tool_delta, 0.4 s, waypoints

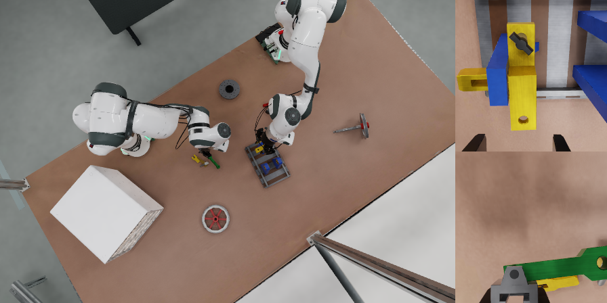R -166 1384 271, -40 91 -4, 43 15 -89, 30. L 155 1296 262, -25 95 -17, 44 -4 -90, 52. Camera 1466, -1 98 18, 100 1 0

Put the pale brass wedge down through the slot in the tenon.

R523502497492514398470 L500500500500500500501
